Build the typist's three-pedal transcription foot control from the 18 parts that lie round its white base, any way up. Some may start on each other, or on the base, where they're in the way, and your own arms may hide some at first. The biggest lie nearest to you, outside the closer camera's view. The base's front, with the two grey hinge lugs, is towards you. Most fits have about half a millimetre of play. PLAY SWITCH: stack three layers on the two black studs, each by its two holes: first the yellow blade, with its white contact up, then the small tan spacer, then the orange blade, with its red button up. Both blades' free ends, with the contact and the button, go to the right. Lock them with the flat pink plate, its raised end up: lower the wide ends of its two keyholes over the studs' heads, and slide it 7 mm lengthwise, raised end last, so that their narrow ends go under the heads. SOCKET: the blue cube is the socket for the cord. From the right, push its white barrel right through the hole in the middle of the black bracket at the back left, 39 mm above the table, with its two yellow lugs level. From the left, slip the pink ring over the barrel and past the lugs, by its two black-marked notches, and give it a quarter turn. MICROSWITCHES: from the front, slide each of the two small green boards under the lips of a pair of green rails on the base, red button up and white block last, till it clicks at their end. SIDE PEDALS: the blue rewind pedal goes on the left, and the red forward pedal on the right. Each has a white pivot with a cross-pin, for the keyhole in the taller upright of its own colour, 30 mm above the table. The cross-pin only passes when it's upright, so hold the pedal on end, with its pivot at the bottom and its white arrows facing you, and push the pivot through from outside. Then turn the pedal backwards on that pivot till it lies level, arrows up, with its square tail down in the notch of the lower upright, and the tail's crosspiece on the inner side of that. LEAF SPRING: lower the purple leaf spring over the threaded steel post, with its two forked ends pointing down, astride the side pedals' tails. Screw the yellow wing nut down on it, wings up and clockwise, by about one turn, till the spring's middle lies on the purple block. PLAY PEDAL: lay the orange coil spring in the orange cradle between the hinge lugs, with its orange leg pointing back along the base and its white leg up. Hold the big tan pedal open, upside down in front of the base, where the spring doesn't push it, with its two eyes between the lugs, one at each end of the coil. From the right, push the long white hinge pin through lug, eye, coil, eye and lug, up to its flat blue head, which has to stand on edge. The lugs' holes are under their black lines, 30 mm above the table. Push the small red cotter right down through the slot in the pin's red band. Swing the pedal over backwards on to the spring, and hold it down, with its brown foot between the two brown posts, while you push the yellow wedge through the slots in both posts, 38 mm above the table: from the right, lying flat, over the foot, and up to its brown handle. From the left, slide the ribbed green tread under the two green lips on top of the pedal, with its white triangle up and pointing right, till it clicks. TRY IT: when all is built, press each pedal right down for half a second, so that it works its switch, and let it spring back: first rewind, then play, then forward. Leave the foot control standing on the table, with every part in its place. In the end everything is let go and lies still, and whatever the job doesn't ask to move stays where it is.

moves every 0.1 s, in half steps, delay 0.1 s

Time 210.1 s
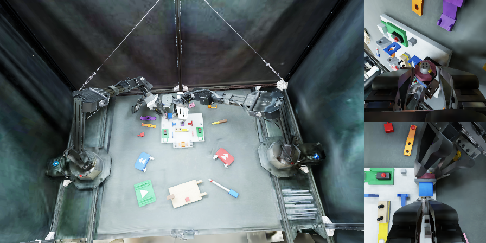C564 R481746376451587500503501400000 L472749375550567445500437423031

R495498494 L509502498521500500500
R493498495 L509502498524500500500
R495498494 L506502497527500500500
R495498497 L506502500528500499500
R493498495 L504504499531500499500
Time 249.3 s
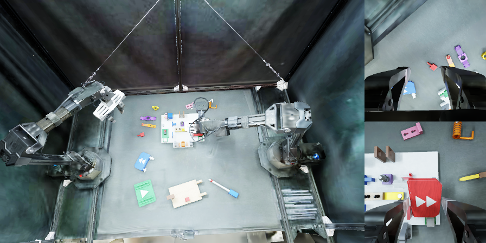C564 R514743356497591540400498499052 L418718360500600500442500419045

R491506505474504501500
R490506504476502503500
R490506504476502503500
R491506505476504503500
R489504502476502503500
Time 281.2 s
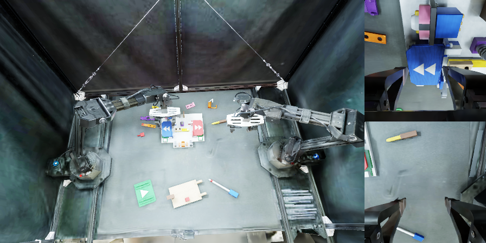C564 R559722341500600500400500500062 L473749357502595470400501495054

L501500501500500500507
hold
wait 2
L501478510
L501456516
L492450518504486504500
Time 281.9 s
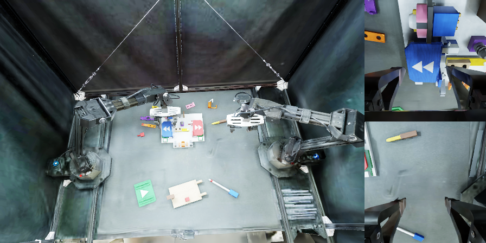C564 R559722341500600500400500500062 L474748357502595469400501495062

L485452519508472509500
L481460517511464512494
L479470513513462512494
L478482509512460511487
L476488506511460512487
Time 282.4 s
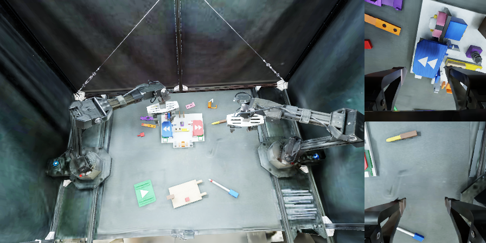C564 R559722341500600500400500500062 L471742360500597474404493472055

L477492504511460512487
L474494504512460511493
L474498501512462511500
L475498499512462511500
L473500500511462509500
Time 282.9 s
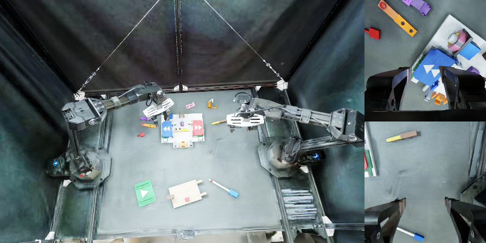C564 R559722341500600500400500500062 L467742362499598482419488442041

L475498499512460508500
L476500497512462508500
L476500497512462508500
L475502496512462505500
L475504496512462505500
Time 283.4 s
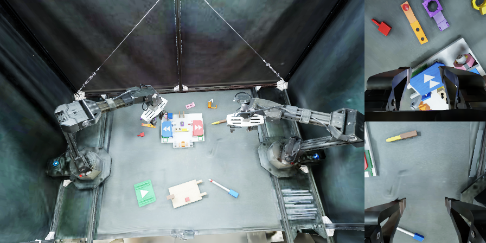C564 R559722341500600500400500500062 L462743363498599489443490418041

L475506496512462505500
L475508496512462505500
L472510498512462505500
L472514498511462503500
L480510496507476502500
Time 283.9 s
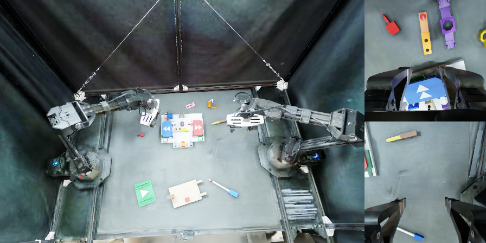C564 R559722341500600500400500500062 L457745364497600497473497404041

L486514496504490502500
L489516499504496502500
L487518501501496501500
L489518499501494501500
L487516498
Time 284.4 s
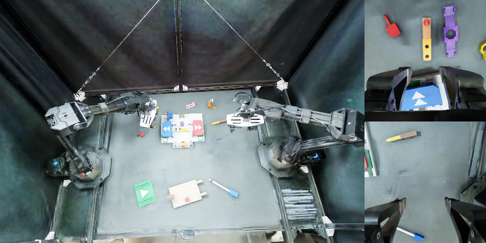C564 R559722341500600500400500500062 L455747364498600500481500402041

L489518499
L486520499
L487522501
L487518501
L487514498
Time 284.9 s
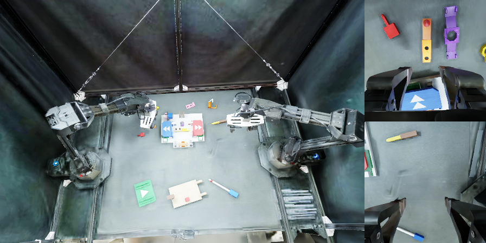C564 R559722341500600500400500500062 L455749365498600501482501402041

L487512498
L487512498
L487510498
L487510498
L487510498
L487510498
L487510498
L492508500
L496506498
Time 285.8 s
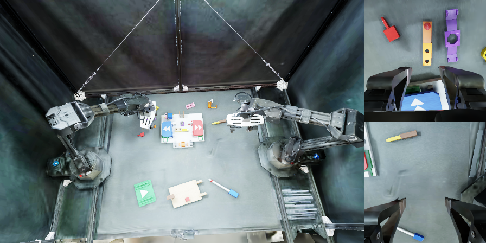C564 R559722341500600500400500500062 L454750365497600501482500402041

hold
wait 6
L496506501
L494508505
L493510507
L494512508
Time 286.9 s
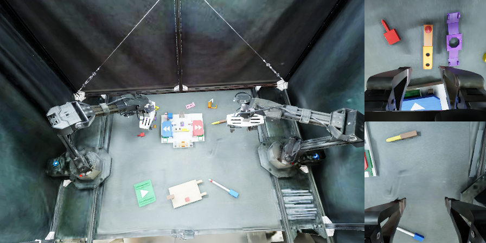C564 R559722341500600500400500500062 L453752365496600500484500401041

L494514505
L497516503
L500516503
L500512503
L500512503
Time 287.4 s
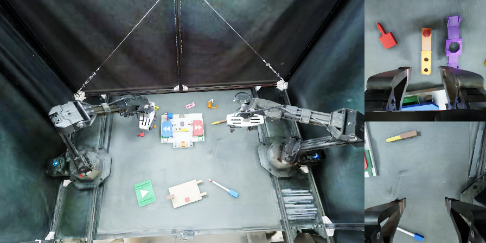C564 R559722341500600500400500500062 L452755365496600500484500401041

L500514503
L500512500
L500508500
L501508501
L500508500
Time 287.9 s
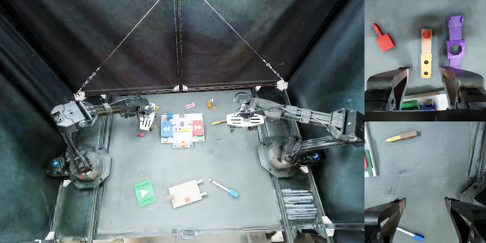C564 R559722341500600500400500500062 L452757365496600500484500401041

L500508500
L500508500
L500500500500500500500
hold
L499498499
hold
L500494500
L500494500
L500498500
hold
L500498500500500500494
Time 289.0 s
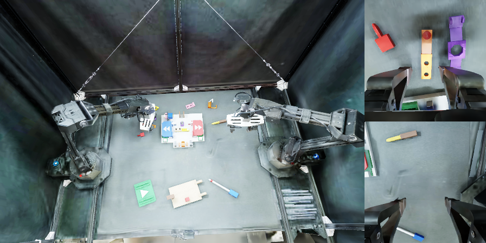C564 R559722341500600500400500500062 L452758365496600500484499401040

L503498500501500499494
L501498499500500500487
L500498500500502500487
L503498500500502500487
L501498499500502500487
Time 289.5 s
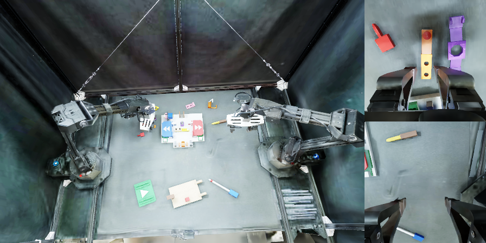C564 R559722341500600500400500500062 L452758365496600500484499401023

L503498500501502499488
L501498501501500499490
L503498500501502499491
L503498500500502500494
L501498499500502500494
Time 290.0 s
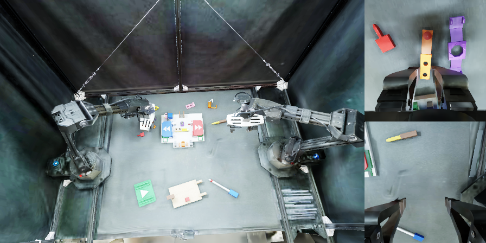C564 R559722341500600500400500500062 L452758365496600500484499401015

L503498500501502499504
hold
L503492500
L501488501
L503478500
L504468502
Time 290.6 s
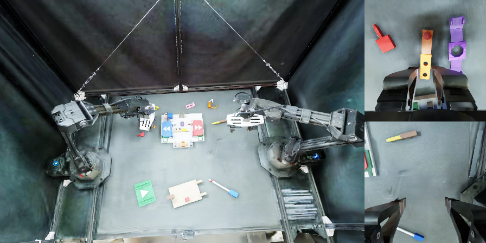C564 R559722341500600500400500500062 L451758365495600499484499401015

L505458503
L510452505
L510456505
L510458505
L511466506
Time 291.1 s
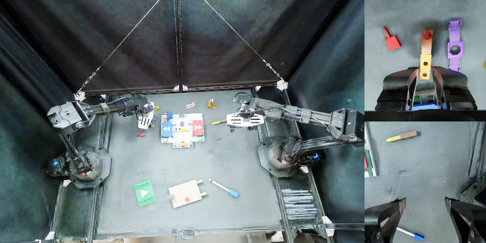C564 R559722341500600500400500500062 L451753365494600499484498401015

L511472503
L510476505
L510480505
L511482506
L512482505
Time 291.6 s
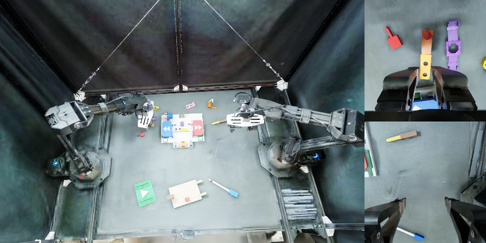C564 R559722341500600500400500500062 L451750365494600499484498401015

L510484505
L511484503
L510484505
L511484503
L510484505
L510484505
L510484505
L510484505
L511484503
L511484503
L511484503
L510484505
L510484505
L508488503
L507490502
L507490502
L507490502
L507490502
L507490502
L507490502
L505490503
L506492500
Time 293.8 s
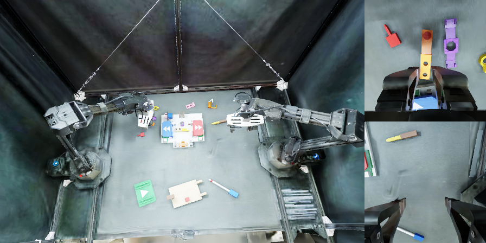C564 R559722341500600500400500500062 L451749365495600500484499401015

L503494500
hold
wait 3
L513492502500516497500
L524482506502530496500
L531478507502540496500
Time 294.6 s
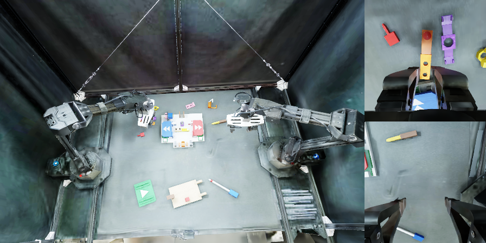C564 R559722341500600500400500500062 L453747366497600501478500403015

L532478503502542496500
L530482500503542497500
L530488497501542499500
L527492497500544500500
L527494497500544500500
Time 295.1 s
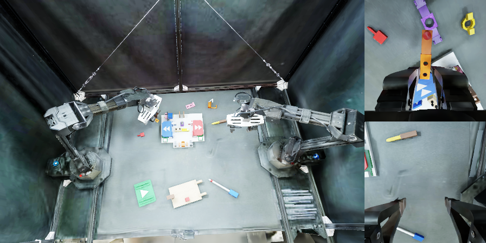C564 R559722341500600500400500500062 L459741367501600503447504415015

L526496499501544501500
L526498496500542503500
L523498496500544503500
L523500496500544503500
L524500494500542503500
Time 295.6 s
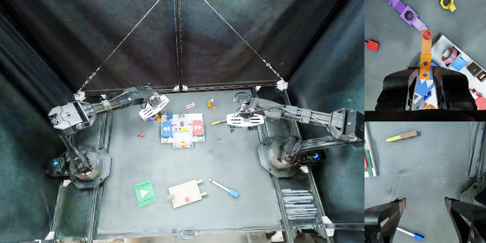C564 R559722341500600500400500500062 L464739367502600503421504439015

L524500494501542501500
L524498494501544501500
L523500496500544503500
L523500496500544503500
L522502494500542503500
